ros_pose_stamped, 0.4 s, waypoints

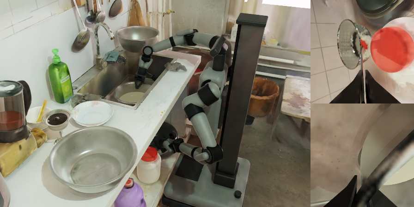R 503 -119 585, 18 34 -92, -25 92 29, 11. L 298 84 335, 71 -40 -59, -57 16 -80, 4. Camera -237 1417 1618, 31 -77 -56, -93 -37 0
right_pose: {position: {x: 0.5034, y: -0.1192, z: 0.5845}, orientation: {x: -0.113, y: 0.974, z: 0.161, w: 0.111}}
right_gripper: {position: 0.0110}
left_pose: {position: {x: 0.2982, y: 0.0837, z: 0.3350}, orientation: {x: -0.502, y: 0.736, z: -0.407, w: 0.203}}
left_gripper: {position: 0.0042}

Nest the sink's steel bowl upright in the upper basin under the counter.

right_pose: {position: {x: 0.5086, y: -0.1211, z: 0.6164}, orientation: {x: -0.064, y: 0.976, z: 0.181, w: 0.106}}
right_gripper: {position: 0.0000}
left_pose: {position: {x: 0.2983, y: 0.0836, z: 0.3352}, orientation: {x: -0.502, y: 0.736, z: -0.407, w: 0.203}}
left_gripper: {position: 0.0000}
